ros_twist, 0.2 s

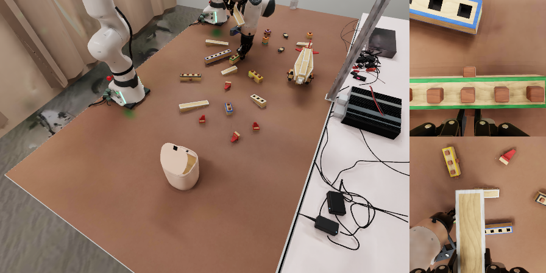R 414 -113 386, -18 27 -95, -63 -77 -11, 32. L 411 68 41, -12 5 -99, 27 96 1, 14. Camera 861 -1146 848, -33 52 -78, 87 50 -3

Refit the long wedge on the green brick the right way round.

right_twist: {linear: {x: 0.000, y: 0.000, z: 0.000}, angular: {x: 0.00, y: 0.00, z: 0.00}}
right_gripper: {position: 0.000}
left_twist: {linear: {x: -0.001, y: 0.000, z: -0.001}, angular: {x: 0.01, y: 0.00, z: 0.01}}
left_gripper: {position: 0.000}
